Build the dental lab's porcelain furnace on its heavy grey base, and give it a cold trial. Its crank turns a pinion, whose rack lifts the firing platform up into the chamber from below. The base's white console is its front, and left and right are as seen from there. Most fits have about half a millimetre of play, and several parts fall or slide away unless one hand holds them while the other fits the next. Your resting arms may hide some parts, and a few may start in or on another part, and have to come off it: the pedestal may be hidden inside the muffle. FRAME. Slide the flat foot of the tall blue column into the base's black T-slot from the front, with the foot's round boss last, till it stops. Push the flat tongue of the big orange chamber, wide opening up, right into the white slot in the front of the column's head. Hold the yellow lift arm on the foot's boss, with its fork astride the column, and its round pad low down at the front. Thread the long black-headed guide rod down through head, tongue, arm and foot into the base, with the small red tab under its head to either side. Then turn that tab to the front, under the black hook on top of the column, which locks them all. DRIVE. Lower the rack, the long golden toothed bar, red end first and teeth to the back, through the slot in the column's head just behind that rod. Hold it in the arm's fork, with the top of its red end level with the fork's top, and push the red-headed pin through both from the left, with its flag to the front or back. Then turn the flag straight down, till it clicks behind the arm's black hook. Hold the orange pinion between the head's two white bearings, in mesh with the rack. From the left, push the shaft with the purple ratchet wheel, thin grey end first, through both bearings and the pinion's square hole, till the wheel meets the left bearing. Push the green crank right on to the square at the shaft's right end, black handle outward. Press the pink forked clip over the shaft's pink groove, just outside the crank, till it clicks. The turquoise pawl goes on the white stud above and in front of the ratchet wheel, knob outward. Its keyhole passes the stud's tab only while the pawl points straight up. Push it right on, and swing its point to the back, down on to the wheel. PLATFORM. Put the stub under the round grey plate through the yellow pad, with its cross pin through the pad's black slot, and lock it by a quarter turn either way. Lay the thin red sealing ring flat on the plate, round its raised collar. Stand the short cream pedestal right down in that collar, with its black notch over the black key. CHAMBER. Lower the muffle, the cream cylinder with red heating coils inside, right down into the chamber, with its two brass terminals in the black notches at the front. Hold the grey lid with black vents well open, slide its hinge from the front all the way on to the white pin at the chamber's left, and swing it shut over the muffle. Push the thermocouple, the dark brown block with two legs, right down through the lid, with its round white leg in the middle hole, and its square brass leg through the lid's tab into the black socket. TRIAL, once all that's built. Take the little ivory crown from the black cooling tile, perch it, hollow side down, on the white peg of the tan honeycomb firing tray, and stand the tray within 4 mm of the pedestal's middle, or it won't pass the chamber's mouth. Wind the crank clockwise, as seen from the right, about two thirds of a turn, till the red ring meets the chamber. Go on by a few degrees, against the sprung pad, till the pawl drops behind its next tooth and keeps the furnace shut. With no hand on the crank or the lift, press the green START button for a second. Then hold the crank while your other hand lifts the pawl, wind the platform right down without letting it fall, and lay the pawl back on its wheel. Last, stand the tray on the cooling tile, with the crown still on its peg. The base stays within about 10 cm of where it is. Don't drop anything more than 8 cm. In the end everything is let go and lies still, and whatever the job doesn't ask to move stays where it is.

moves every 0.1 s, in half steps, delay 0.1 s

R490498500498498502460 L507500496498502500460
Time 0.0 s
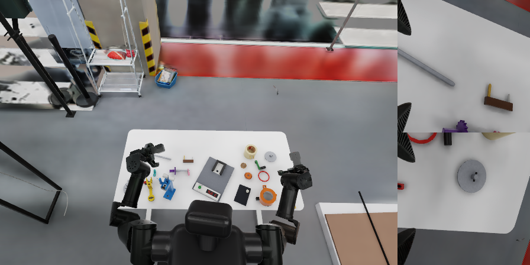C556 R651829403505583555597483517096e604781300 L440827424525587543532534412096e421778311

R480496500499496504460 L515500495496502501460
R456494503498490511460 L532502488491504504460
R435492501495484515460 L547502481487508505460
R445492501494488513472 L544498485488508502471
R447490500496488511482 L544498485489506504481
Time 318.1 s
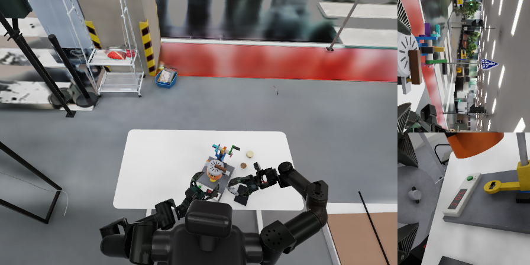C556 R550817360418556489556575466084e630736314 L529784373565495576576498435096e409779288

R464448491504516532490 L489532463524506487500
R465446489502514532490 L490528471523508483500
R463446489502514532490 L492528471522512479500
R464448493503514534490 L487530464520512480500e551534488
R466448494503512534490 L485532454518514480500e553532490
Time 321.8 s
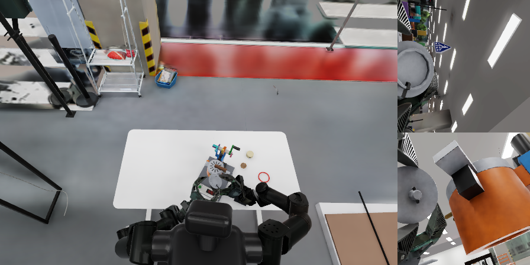C556 R524786367413456523451581469084e620760312 L532787367568459560567502426096e425788287

L504496501
hold
hold
hold
L502500500498500498460
L502500500498500500460
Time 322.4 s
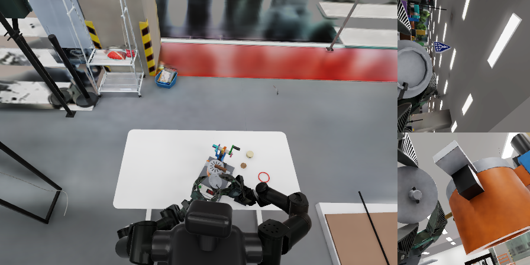C556 R524786367413456523451581469084e620760312 L533786368568459560567502426096e426788287

L500500500500500500460
L500500498500500500460
L500500498500500500460
L500500500500500500460
hold
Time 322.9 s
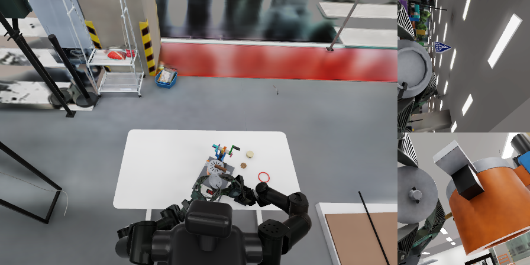C556 R524786367413456523450581469084e620760313 L533786368568459560567501426084e426789287

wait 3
R500500500500500500514
R500500500500500502514
R500500500500500502512
R500500500500500500507
hold
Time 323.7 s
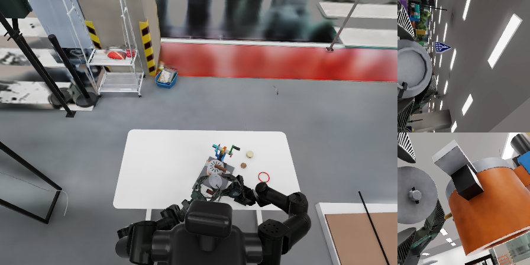C556 R524786367414455523450581469096e620760313 L533786368568459560567501426084e426789287

hold
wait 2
R510504498
R519510494
R541524492503502495500
R557536491505502493500
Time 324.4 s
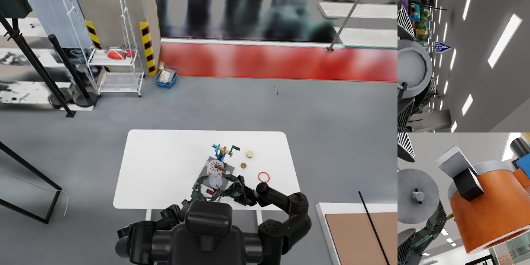C556 R527787366414455523450581470097e620760312 L533786368568459560567501426084e426789287

R550532494503502493500
R541534500509506484500
R545538501517508474500
R553540508520508469500
R549534513521508471500
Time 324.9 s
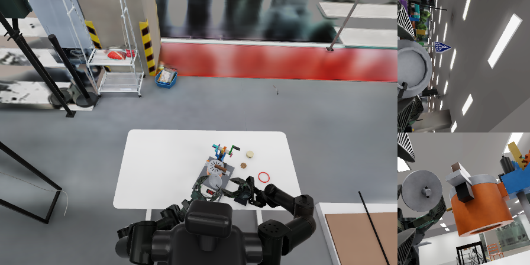C556 R538795365410464523459588478097e624757309 L533786368568459560567501426084e426789287

R546530515523508471500 L499508494497504505490
R546530515522508469500 L499516486496508509490
R548528517520508469500 L495532474491514518490
R548526517520508469500 L493546465487520525490
R551526519520508469500e523482471 L486552462485522527490
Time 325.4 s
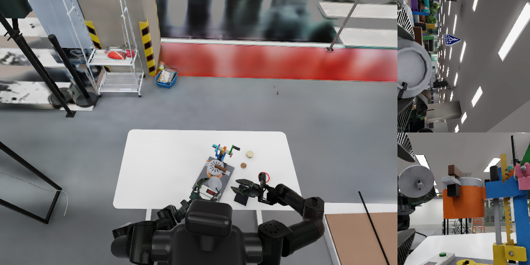C556 R551804369404487525486599500097e630751304 L533792364576469557560503420084e419785287

R551526519521508471500e521484471 L484554462487522525490
R531516510513506483500 L489532478493512514490
R528518507511504484500 L489534484493512514490
R537524511516506477500 L485550476490518520490
R533518510511506482500 L483540487493514516490
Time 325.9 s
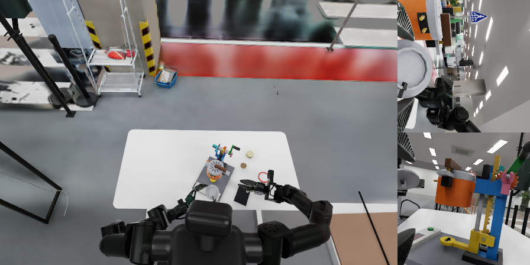C556 R559809372404501528505599514097e634747300 L531802356588488547547504412084e408778288

R530518508511504482500 L485540495494514513490
R537526511515504475500 L481558498491520518490
R532518508513504481500 L478548504493514516490
R532520508513504481500 L482540522495514515490
R539530511515504475500 L483552528492522520490
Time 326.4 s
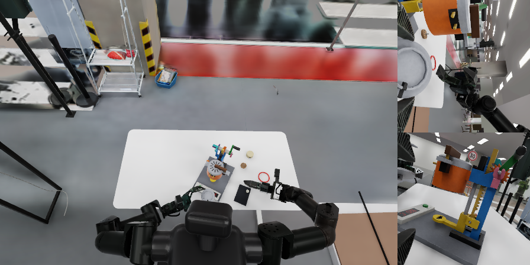C556 R569815376408516534526593526097e637743296 L526817354595506531531504405084e404773292

R532520508511504482500 L482536534495514515490
R534522510512504479500 L493520548491510518490
R546532515517504472500 L501524557485514525490e513492544
R534520508511504484500 L501500549494508513490e512498530
R532518508509504486500 L512492553498508511490
